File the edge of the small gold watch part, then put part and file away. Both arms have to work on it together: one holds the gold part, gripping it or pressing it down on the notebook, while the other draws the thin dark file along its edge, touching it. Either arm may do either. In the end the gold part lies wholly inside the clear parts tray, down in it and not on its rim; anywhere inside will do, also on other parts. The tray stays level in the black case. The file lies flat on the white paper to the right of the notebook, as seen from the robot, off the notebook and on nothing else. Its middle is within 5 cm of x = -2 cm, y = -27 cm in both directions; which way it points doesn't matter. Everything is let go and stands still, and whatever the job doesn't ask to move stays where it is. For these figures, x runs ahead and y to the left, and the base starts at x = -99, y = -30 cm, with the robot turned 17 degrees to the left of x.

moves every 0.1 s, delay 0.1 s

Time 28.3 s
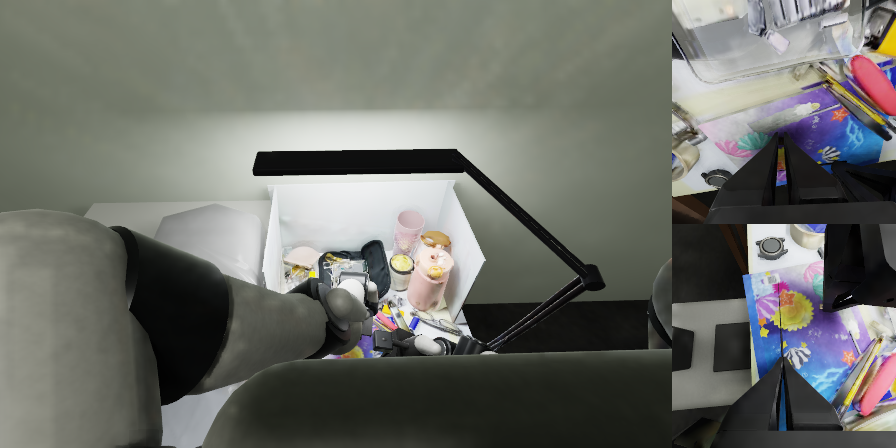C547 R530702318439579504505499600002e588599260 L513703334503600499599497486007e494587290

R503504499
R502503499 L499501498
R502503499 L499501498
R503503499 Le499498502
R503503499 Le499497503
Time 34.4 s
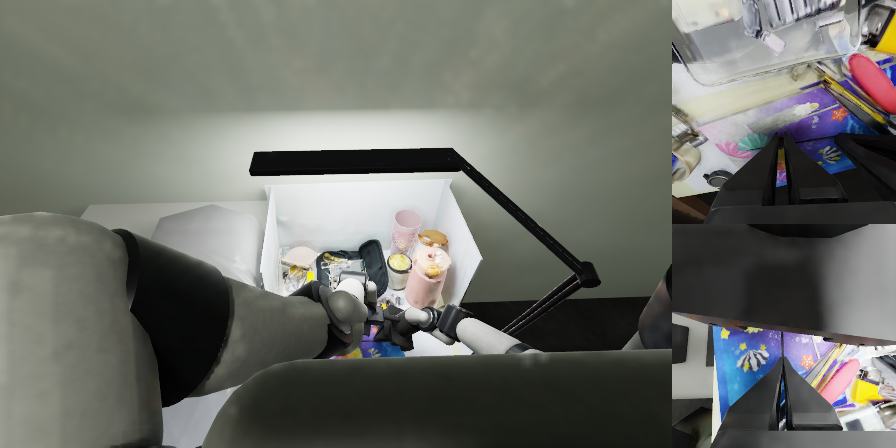C547 R528702332443582498501503600002e579598272 L511703335502600499599498485007e495587290

R508498504
R509497505
R510498505
R506498505
R503497504
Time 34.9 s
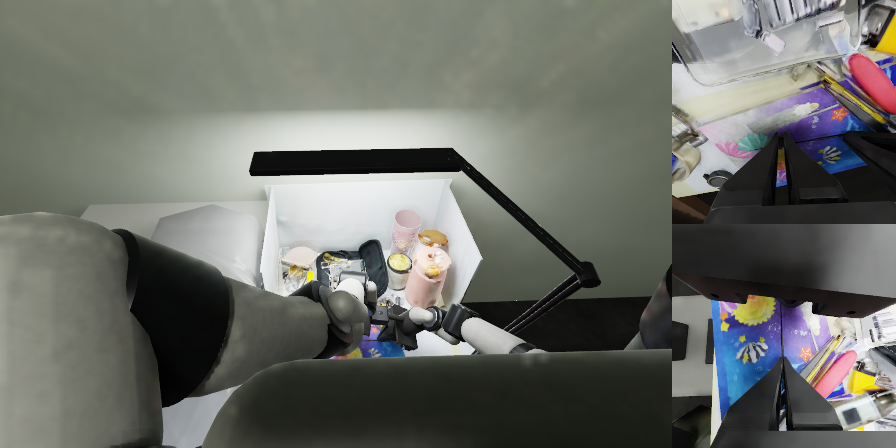C547 R531702332443582498501503600002e579598273 L511703335502600499599498485007e495587290

R501497504
R502498503
R500498503
R500498503
R500498503
R500498503
R500498503
R500498503
R500498503
R500499502
R500499502
R501499502
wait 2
R500496499 L501496499
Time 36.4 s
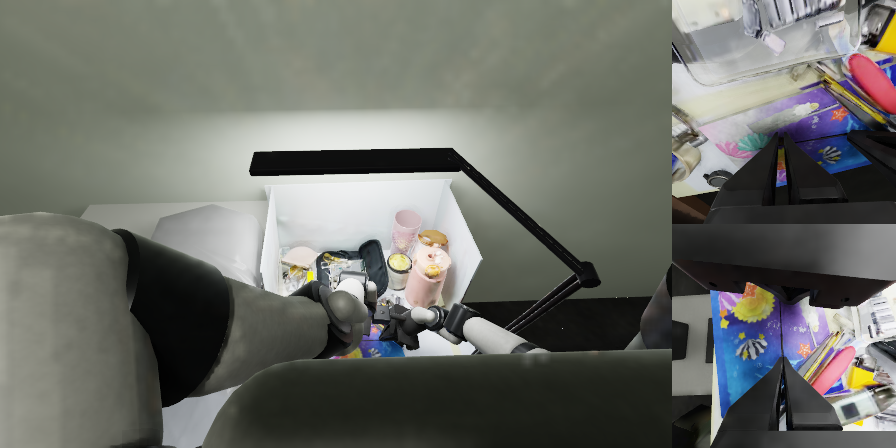C547 R532701333443582498501503600002e580598272 L511703335502600499599498485007e494587290

R500493496 L502492498
R495495489500507499498 L499491500500505498494
R491500481500514499498 L493495501499510496494
R489502478500517500498 L491498499498512495494
R489503475499517501498 L493499496498513496494
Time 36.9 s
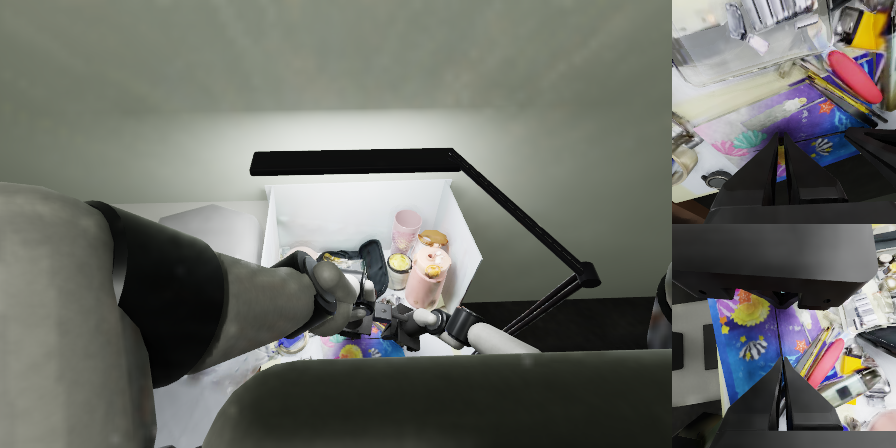C547 R532698330444582510518500598002e586598264 L513701333510599497597489476007e490580297

R490502478500515500498 L495498499499512496494
R490502481500512500498 L496498501499510496494
R490502483500509501498 L496499502499508497494
R491502486499505501498 L496499503500505499494
R493504487499506501498 L495500505501504500494
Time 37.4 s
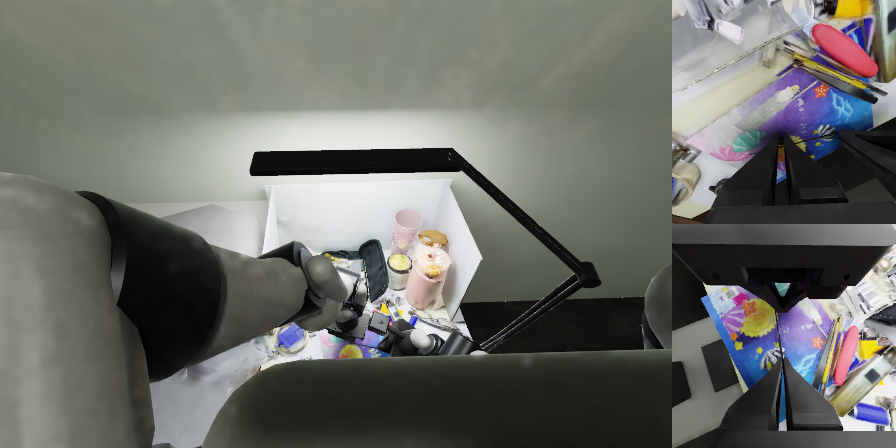C547 R529698325447582522537499593002e587601254 L513701332517598493591481464007e488579298

R496507487499508500498 L494501506501504501494
R497506490499507499498 L494502504
R497507492498503499498 L493503503
R498509495 L495503507
R499508497 L496501509
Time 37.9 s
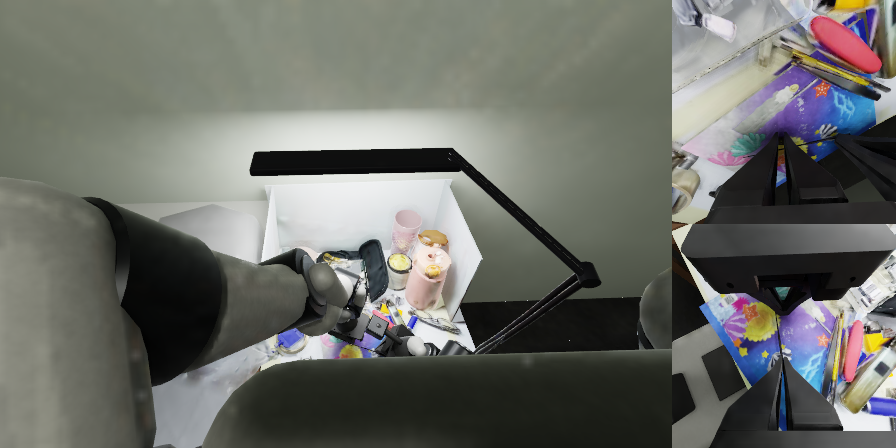C547 R528699324449582527546499589002e586602251 L512703332518598492590480462007e488581297

R499506495 L497500506
R499504494 L497500506
R499504494 L497500506
R498504494 L497500506
R498504494 L497500506
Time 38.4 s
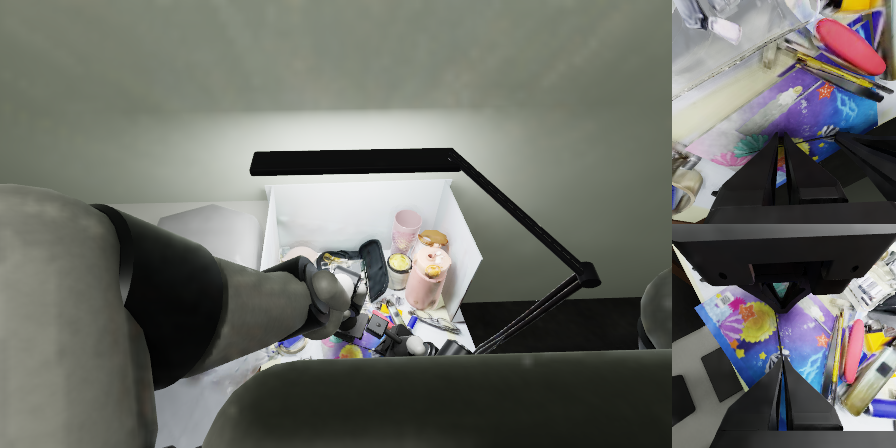C547 R528700324449582527546499589002e585602252 L512703332518598491590480462007e489582295

R499503494 L497500506
R499502495 L497500506
R499502496 L497500506
R499501497 L497500506
R499501498 L497500506
L497500506
L497500506
R502501496 L497500506
R503501493 L497500506
R501499495 L497500506
R503502495 L497500506
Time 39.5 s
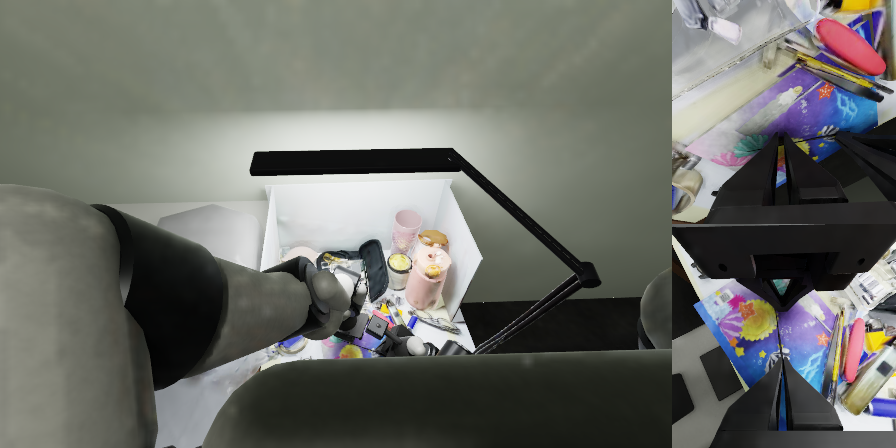C547 R529700323450582527546498589002e585602251 L512703332518598491590480462007e489582295

R504503497499500499498 L497500506
R502501499 L497500506
L497500506
L497500506
L497500506
L497500506
L497500506
L497500506
L497500506
L497500506
R500501500 L497500506
R500502500499500498498 L497500506
R499502502 L497500506
R497501502 L497500506
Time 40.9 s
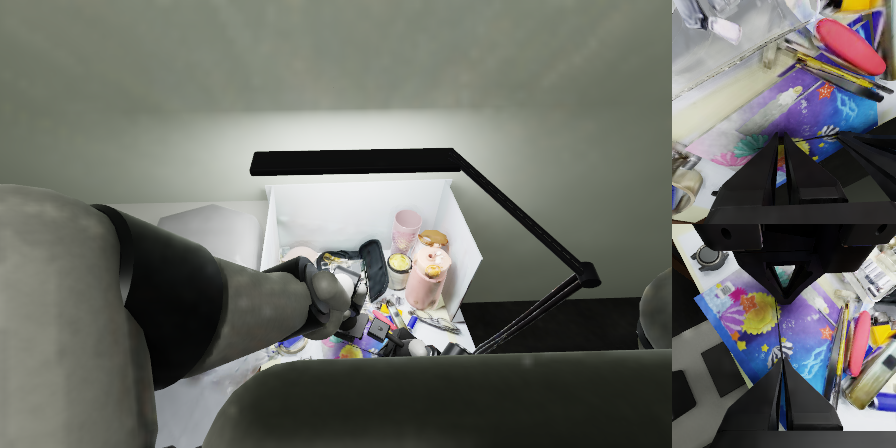C547 R530701322451583526546499589002e585602251 L512703332518598491590480462007e489582295

R495501504 L497500506
R492500505 L497500506
R490500505 L497500506
R489499505 L497500506
R493499504 L497500506
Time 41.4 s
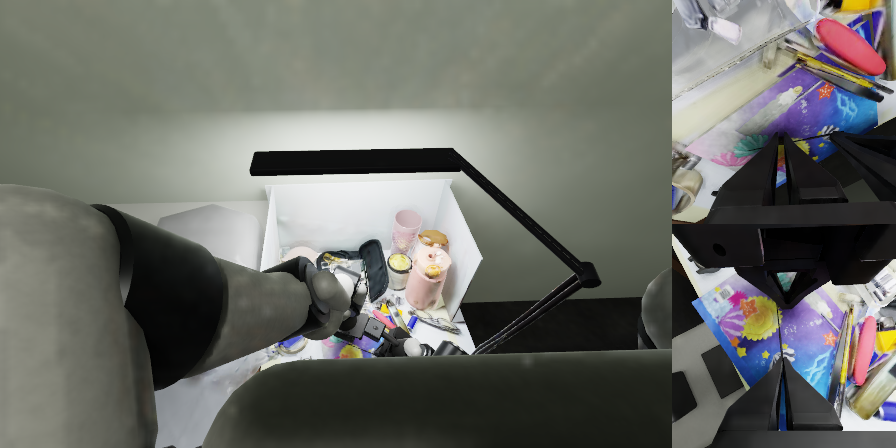C547 R527702323452584525546499589002e583603252 L512703332518598491590480462007e489582295

R493500504 L497500506
R492501504 L497500506
R493499504 L497500506
R493499503500500499498 L497500506
R493500503 L497500506
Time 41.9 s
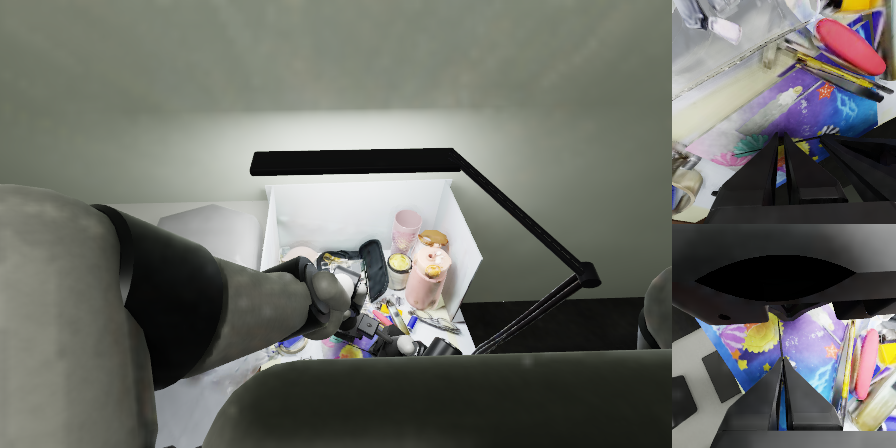C547 R524702324452584525546500589002e581604253 L512703332518598491590480462007e489582295

R497499502 L497500505
R504500500 L497500506
R505500500 L497500507
R506500498 L497500506
R508499497 L497500506
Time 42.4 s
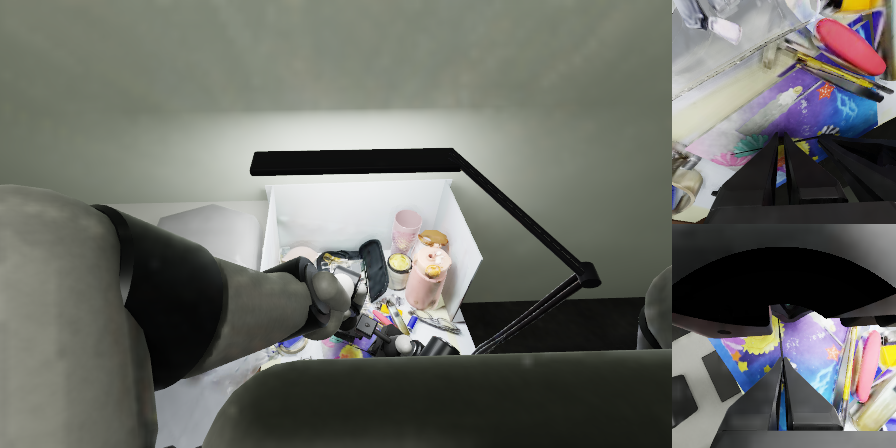C547 R524702324452584525545499589002e581604254 L512703332518598491590480462007e489582295

R509500498 L497500506
R509499500 L497500505
R508498501 L497500506
R510498500 L497500506
R506498501 L497500506
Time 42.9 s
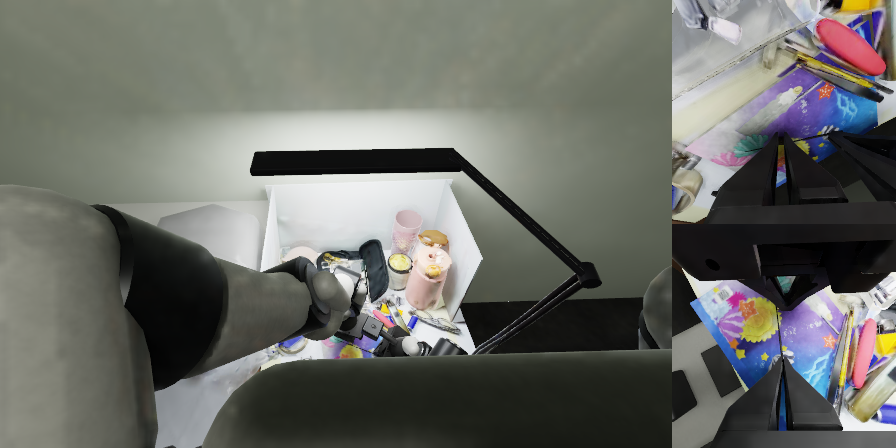C547 R528702323453585525545499589002e584603253 L512703332518598491590480462007e489582295

R506498501 L497500506
R506498501 L497500506
R507498501 L497500506
R504498502 L497500506
R502498502 L497500505
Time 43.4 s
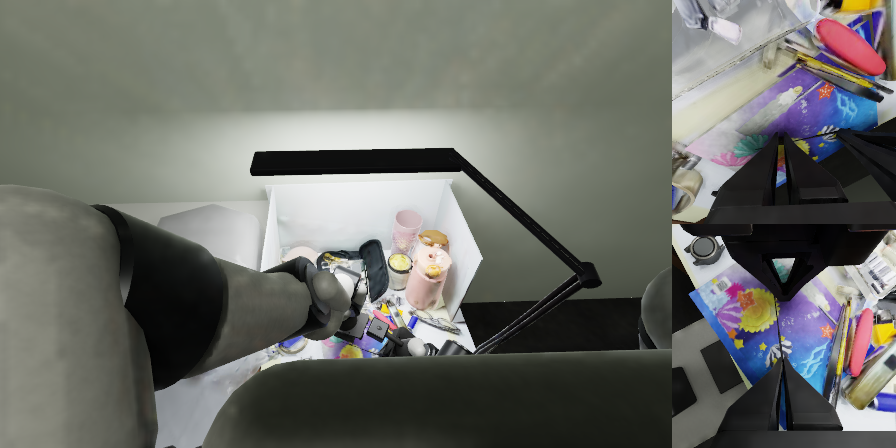C547 R531702323453585525545499589002e585602252 L512703332518598491590480462007e489582295

R501498503 L497500506
R500498503 L497500506
R500498503 L497500505
R500498503 L497500506
R500498503 L497500506
R500499502 L497500506
L497500506
